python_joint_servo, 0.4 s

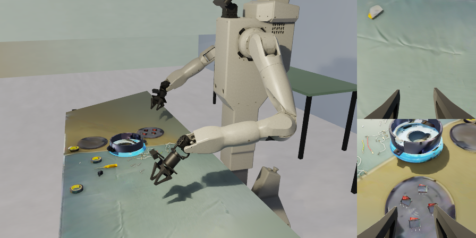R joints 32 -68 0 88 -42 7 42, 430 -498 178, 54 61 -58, 75 -66 0, 44. L joints -3 42 -10 -92 56 33 -22, 599 459 165, 71 13 -69, 17 -99 -1, 41. Torso joints -100. Base. Camera 795 1673 898, -23 -91 -34, -97 24 0
right.servo_j([0.552, -1.183, -0.003, 1.529, -0.732, 0.130, 0.724])
right.gripper.move(0.044)
left.servo_j([-0.050, 0.736, -0.169, -1.600, 0.972, 0.584, -0.379])
left.gripper.move(0.041)
torso.move(-0.100)
base.move(0.000, 0.000, 0.000)

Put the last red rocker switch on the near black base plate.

right.servo_j([0.547, -1.183, 0.004, 1.529, -0.732, 0.130, 0.727])
right.gripper.move(0.046)
left.gripper.move(0.042)
